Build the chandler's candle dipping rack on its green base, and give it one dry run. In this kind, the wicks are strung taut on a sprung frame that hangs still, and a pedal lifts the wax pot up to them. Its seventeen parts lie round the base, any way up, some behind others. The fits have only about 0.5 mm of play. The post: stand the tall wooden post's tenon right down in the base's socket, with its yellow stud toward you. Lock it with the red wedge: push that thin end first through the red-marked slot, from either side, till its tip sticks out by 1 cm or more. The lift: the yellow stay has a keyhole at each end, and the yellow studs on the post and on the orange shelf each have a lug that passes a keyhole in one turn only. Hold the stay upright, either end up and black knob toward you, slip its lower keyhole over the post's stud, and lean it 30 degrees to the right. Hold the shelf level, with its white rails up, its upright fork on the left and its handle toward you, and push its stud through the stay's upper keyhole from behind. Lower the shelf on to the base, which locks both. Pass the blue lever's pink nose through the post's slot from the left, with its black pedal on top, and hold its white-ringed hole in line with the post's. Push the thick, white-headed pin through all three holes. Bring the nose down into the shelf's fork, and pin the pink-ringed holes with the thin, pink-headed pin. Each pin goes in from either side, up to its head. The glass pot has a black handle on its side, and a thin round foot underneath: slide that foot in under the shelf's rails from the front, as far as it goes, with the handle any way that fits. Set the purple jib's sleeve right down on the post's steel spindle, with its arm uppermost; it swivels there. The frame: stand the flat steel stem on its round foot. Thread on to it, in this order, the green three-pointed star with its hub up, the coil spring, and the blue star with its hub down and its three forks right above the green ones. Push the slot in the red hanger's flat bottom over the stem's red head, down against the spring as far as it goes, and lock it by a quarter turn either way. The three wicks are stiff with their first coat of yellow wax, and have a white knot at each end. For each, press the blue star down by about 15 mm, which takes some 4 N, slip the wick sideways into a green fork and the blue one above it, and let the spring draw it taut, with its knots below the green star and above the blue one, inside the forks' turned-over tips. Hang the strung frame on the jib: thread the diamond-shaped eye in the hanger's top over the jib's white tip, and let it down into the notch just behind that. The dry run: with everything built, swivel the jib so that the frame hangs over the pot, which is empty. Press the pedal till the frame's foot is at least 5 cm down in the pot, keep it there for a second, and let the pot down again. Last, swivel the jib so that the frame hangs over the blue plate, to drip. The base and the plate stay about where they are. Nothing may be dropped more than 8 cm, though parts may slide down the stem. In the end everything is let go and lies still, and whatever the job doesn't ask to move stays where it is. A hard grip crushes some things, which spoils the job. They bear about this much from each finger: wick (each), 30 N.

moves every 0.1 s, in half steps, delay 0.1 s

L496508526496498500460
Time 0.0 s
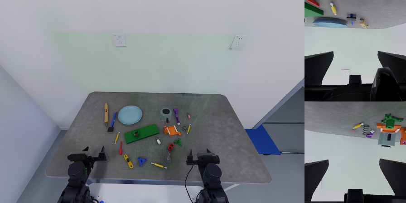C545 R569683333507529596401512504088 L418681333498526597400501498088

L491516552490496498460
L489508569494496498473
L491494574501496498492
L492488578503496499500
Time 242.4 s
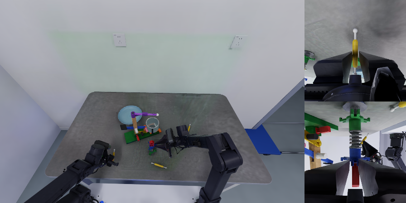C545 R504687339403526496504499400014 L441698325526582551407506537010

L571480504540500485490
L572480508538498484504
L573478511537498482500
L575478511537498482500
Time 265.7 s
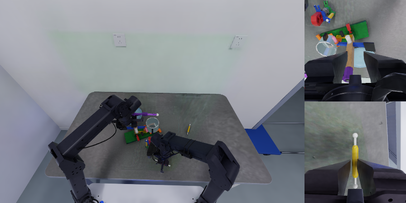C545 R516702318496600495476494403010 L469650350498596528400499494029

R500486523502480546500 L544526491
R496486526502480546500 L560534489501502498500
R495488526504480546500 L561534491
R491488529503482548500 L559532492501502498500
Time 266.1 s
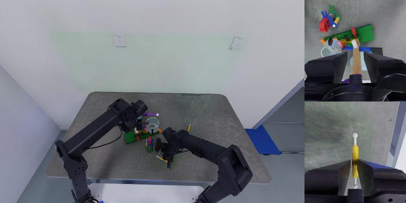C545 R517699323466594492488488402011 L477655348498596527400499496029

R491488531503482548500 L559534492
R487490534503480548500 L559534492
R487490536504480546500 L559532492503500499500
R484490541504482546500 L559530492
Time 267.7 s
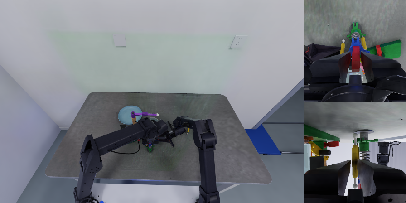C545 R506698353408527472529498404010 L499682343498596527400498499017

R496498499 L503508503
L503508503
L503504503
L502506501500500500505
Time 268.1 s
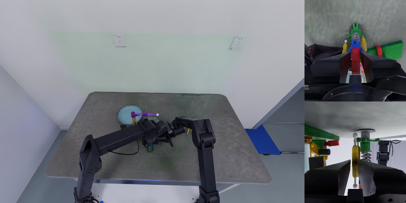C545 R505698353408526471529498404010 L499684343499596528400499499016

L504506501500500500505
L504510501
L502514501
L502516501
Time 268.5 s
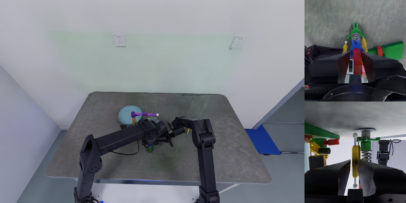C545 R505697353407524471529499404011 L499685344498596528400499498020

L502516501
L502516501
L502518501
L503514499
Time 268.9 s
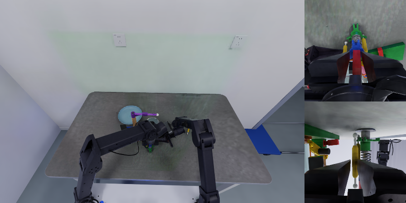C545 R505697353407524471529499404011 L499687344499596529400499498020

L503510499
L503508499
L503508499
L503508499
L501508498
L501508498
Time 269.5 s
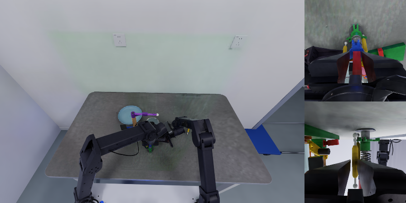C545 R505697353407524471529498404011 L499687344499596529400499498020

L501506498
L503504499
L501504498
R504500491 L501504498
R504502484 L501504498
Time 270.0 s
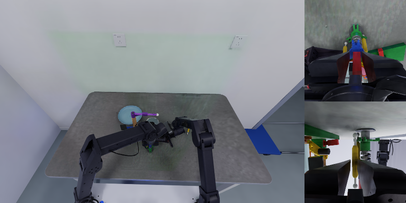C545 R505698352407524471529498404011 L499688344499596529400499498020

R504500484 L501504498
R502498494 L501504498
R499496497 L501504498
L501504498
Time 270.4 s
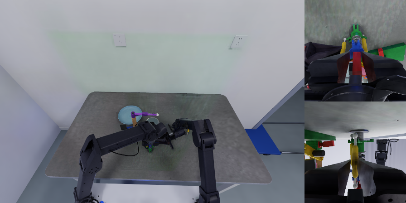C545 R506698349407524471529497404011 L499688344499596529400499498020

R497496501 L501504498
R494496500 L501504498
R490496498 L501504498
R487496495 L501504498
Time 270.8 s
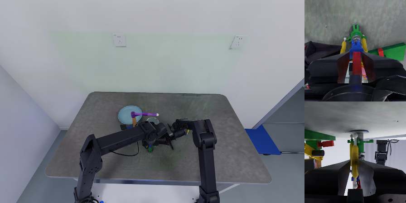C545 R505698349407524471529498404011 L499688344499596529400499498020

R487496495 L501504498
R492496499 L501504498
R494496500 L501504498
R494496500 L501504498
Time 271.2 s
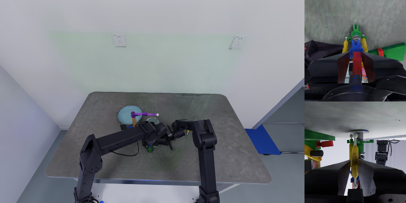C545 R504698348407524472529499404011 L499688344498596529400499498020

R494496498 L503504499
R496496499 L503504499
R496496499 L501504498
R496496499 L501504498
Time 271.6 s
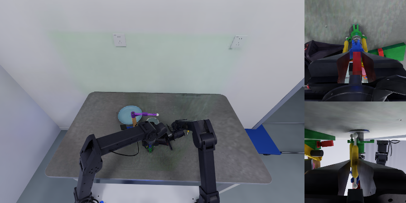C545 R504698348407524472529499404011 L499688344498596529400499498020

R496496499 L503504499
L501504498
L501504498
L503504499
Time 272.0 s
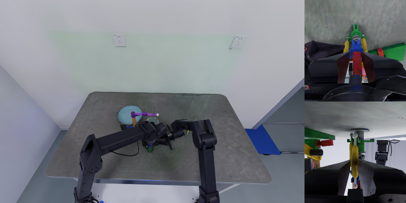C545 R503698348407524472529499404011 L499688344498596529400499498020

R498500499 L501504498
R497500501 L501504498
R494500500 L501504498
R491500496 L503504499
R489500496 L501504498
R491500496 L501504498
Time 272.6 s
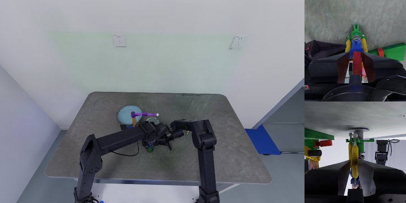C545 R502698348407524471530498404011 L499688344498596529400499498020

L501504498
L501504498
L501504498
L501504498
